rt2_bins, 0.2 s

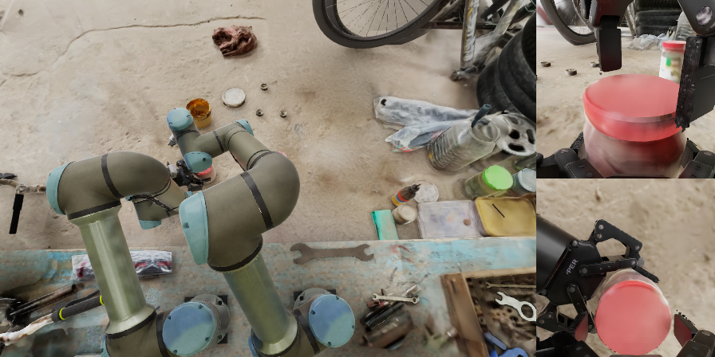R 556 217 114, -2 -2 -100, 85 -53 -1, 87. L 561 211 49, 39 -85 -35, -91 -42 0, 85. Camera 73 -5 1132, 38 -4 -93, -5 -100 2

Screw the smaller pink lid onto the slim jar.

0 128 128 146 128 128 128 0 126 132 129 128 127 128 0
